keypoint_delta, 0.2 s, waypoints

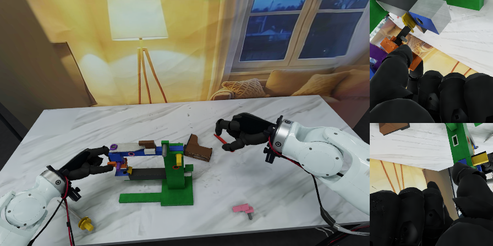R 102 437 380, -81 57 -13, 31 24 -92, 31, tips 12 -124 204, 25 -151 201, -1 -111 118, 8 -116 107, 22 -114 97. L -244 543 375, 97 23 7, -10 11 99, 8, tips -3 148 192, 2 152 183, -10 125 107, -2 127 93, 8 125 80. Camera 704, -1 70 72, 100 2 0

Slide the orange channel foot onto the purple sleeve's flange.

R504512494517527492512512497t502498499i500501500 L497502500499503515502499484t496495503i498504503l500500500
